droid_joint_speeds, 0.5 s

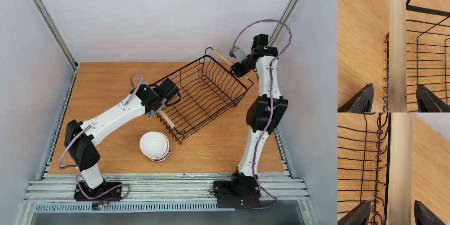R joints -9 128 133 -67 -17 -44, 534 -343 190, 47 22 -85, 59 -80 12, 45. L joints -48 101 97 -65 -29 -83, 325 59 209, 56 9 -82, 55 -78 29, 46. Camera -151 2 941, 51 -1 -86, -1 -100 1

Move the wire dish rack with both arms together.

[0.00, -0.01, -0.02, 0.01, -0.01, 0.00, 0.59, 0.00, 0.01, 0.01, -0.01, 0.00, -0.01, 0.59]
